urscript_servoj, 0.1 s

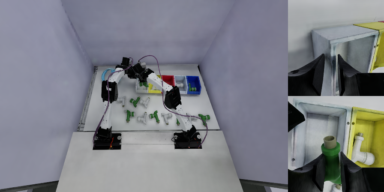R joints 41 141 137 -53 31 24, 478 19 132, 70 -7 -71, 7 -99 16, 24. L joints -13 140 125 -37 23 -27, 551 95 79, 45 -49 -74, -3 -84 54, 22. Camera -197 32 965, 52 -1 -86, -1 -100 0
servoj([0.7195, 2.4523, 2.3906, -0.9166, 0.5401, 0.4268]) # right
rq_move(191) # right
servoj([-0.2345, 2.4517, 2.1745, -0.6534, 0.3941, -0.4705]) # left
rq_move(197) # left

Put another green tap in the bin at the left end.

servoj([0.7256, 2.5015, 2.4852, -0.8986, 0.5667, 0.3893]) # right
rq_move(231) # right
rq_move(249) # left
